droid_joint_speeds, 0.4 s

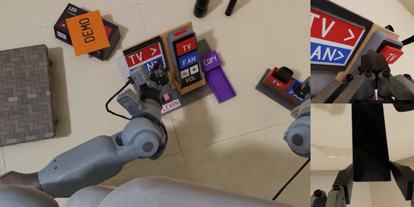R joints 22 32 -106 111 -71 -38 -58, 497 -374 269, 74 -33 -59, 44 90 5, 51. L joints 65 -61 17 -111 -67 -23 -53, 464 104 253, 87 3 -50, 38 -68 63, 0. Camera 101 41 1190, 24 5 -97, 20 -98 0

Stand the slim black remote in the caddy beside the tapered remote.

[-0.25, 0.09, 0.12, -0.21, -0.35, -0.07, -0.09, 0.91, 0.00, 0.00, 0.00, 0.00, 0.00, 0.00, 0.00, 1.00]
